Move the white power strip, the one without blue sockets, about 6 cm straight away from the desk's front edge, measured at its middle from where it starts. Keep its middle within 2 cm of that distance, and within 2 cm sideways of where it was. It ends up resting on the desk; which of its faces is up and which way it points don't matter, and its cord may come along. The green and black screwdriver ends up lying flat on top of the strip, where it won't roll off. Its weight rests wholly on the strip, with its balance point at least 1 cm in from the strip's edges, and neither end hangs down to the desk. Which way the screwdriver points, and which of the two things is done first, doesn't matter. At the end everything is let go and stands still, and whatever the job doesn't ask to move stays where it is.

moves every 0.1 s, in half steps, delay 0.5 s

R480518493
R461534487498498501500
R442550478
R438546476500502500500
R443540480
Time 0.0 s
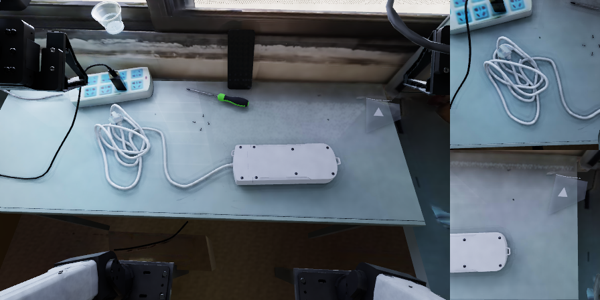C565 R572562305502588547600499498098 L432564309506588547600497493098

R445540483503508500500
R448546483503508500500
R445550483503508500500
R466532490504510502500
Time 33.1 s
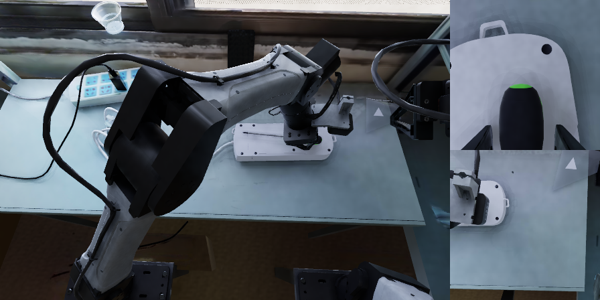C565 R573575297500591541600500500098 L546628318545589488484495401046

L482474506501500502508
L472452506501500502518
L465428506500500500514
L454398511502500499525
L450370519506500495518
L457354522510500490522
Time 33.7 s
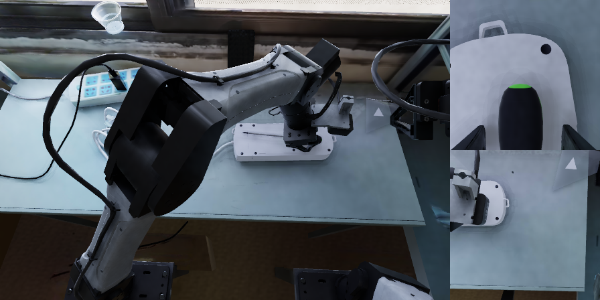C565 R573575297500591541600500500098 L546628318544589488483495401054

L462356516510502490513
L476392508509502491507
L484428502505504494500
L489452498504502495500
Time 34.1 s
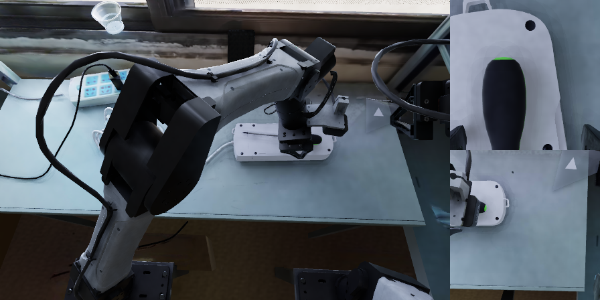C565 R573575297500591541600500500098 L540625317540591485484490402086

L494456502504502492500
L499454506506502491500
L500454507507502490500
L500454507507502490500
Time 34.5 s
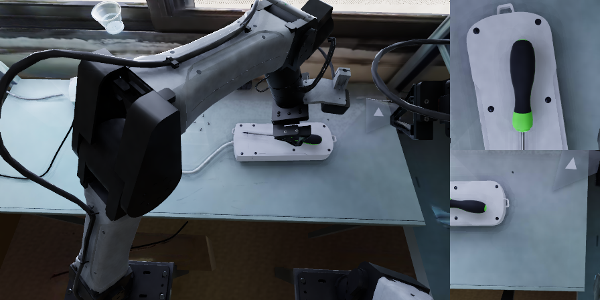C565 R573575297500591541600500500098 L536611320542590488485493401098

L501454509507502490500
L501454509507502490500
L501454509507502490500
L501454509507502490500
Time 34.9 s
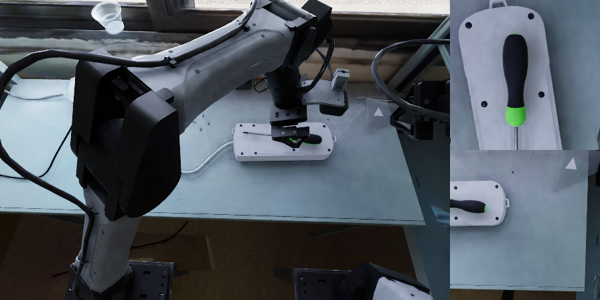C565 R573575297500591541600500500098 L535612319540591486484491402098

L501454509507500490500
L501456509507500490500
L501462504506500491500
L502470503504500492500
L504476502502502493500
L504478502502502493500
L504478502502500493500
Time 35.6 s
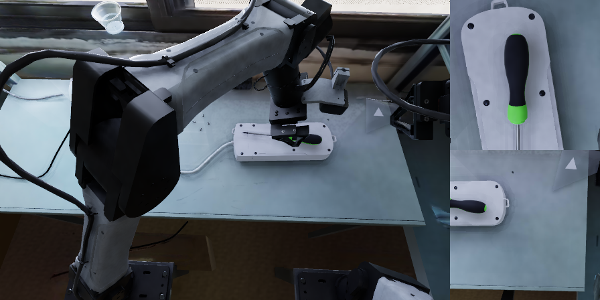C565 R573575297500591541600500500098 L535610319541590487484493402098

L504478502501500494500
L504478502501500494500
L504478502501500494500
L503484500
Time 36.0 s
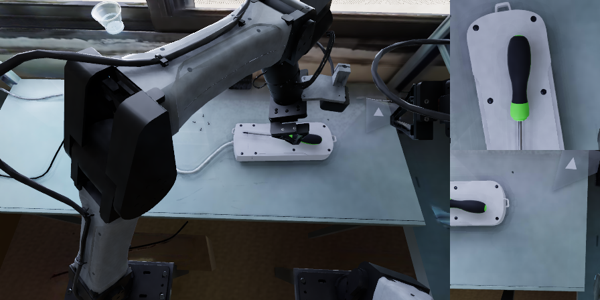C565 R573575297500591541600500500098 L535609319542590488484494402098

L502486499
L502486499
L503486500
L503486500
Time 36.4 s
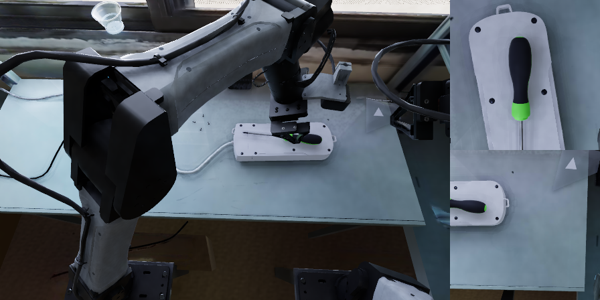C565 R573575297500591541600500500098 L535608320542590488484495402098

L502486499
L503486500
L501486502
L503486500
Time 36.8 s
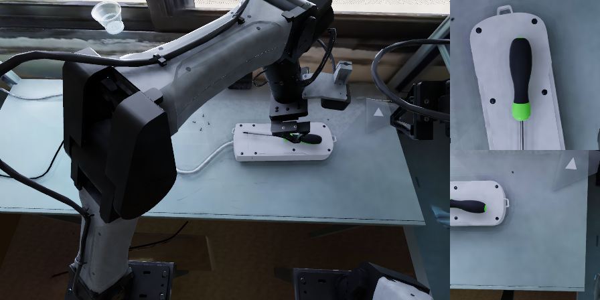C565 R573575297500591541600500500098 L535608320542590488484495402098

L503486500
L503486500
L503486500
L503486500
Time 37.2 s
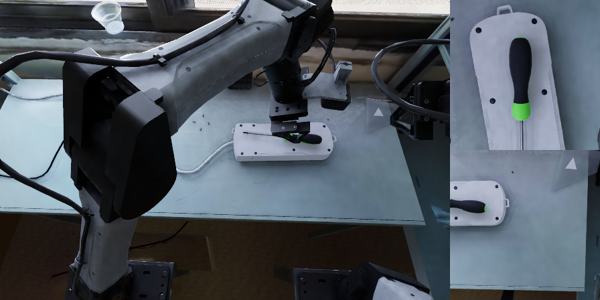C565 R573575297500591541600500500098 L535608320542590488484494402098

L503486500
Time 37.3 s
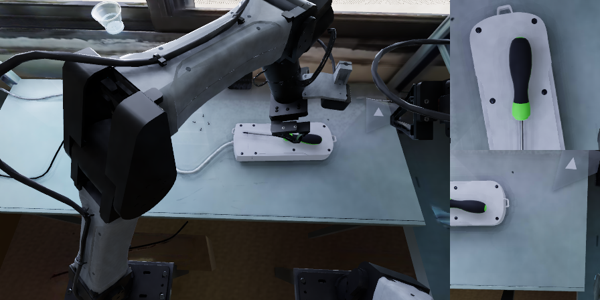C565 R573575297500591541600500500098 L535608320542590488484494402098

done
